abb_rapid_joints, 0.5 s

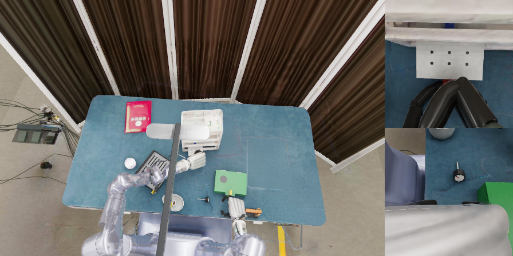R joints -25 -95 15 -112 -89 48 -40, 216 -190 57, 11 68 -73, 99 -7 9, 40, tips -15 94 118, -32 124 143, -31 74 86, -43 74 67, -58 71 57. L joints -70 -113 -15 -47 93 26 50, 473 -36 26, 27 12 -96, 19 -98 -7, 15, tips 18 98 111, 43 109 139, 34 77 77, 47 83 63, 62 81 51. Camera 10 -39 1320, 45 3 -89, 8 -100 1
T_ROB_R: MoveAbsJ [-25.1,-95.2,15.4,-111.9,-88.6,48.4,-39.6], vmax, fine, tool0;
T_ROB_R: g_MoveTo 40.2;
T_ROB_R: Set_thumb [-14.9,94.4,117.8];
T_ROB_R: Set_index [-32.1,123.7,143.4];
T_ROB_R: Set_middle [-31.1,74.0,86.0];
T_ROB_R: Set_ring [-42.6,74.3,67.0];
T_ROB_R: Set_little [-58.4,71.2,57.3];
T_ROB_L: MoveAbsJ [-70.2,-113.1,-15.2,-47.2,93.1,26.3,49.8], vmax, fine, tool0;
T_ROB_L: g_MoveTo 15.4;
T_ROB_L: Set_thumb [17.5,97.9,111.4];
T_ROB_L: Set_index [43.4,108.8,138.8];
T_ROB_L: Set_middle [33.7,76.9,77.0];
T_ROB_L: Set_ring [46.7,83.4,62.7];
T_ROB_L: Set_little [61.6,81.0,51.5];

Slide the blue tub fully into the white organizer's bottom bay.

T_ROB_R: g_MoveTo 44.8;
T_ROB_R: Set_thumb [-14.7,94.8,117.0];
T_ROB_R: Set_index [-32.1,123.6,143.3];
T_ROB_L: MoveAbsJ [-73.4,-113.4,-11.0,-41.3,97.6,28.4,37.9], vmax, fine, tool0;
T_ROB_L: g_MoveTo 0.0;
T_ROB_L: Set_thumb [17.5,97.9,111.5];
T_ROB_L: Set_index [43.3,108.2,138.5];
